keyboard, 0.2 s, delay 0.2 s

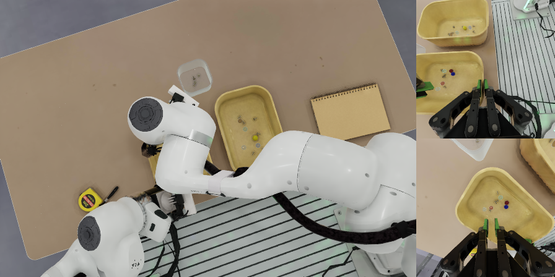R -122 1173 152, 0 100 -1, 88 -1 -48, 15. L -72 1188 16, 52 81 27, 30 12 -95, 5. Camera 1251, 0 99 13, 100 0 0

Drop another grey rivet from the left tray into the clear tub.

R> f1 s1 L> x5
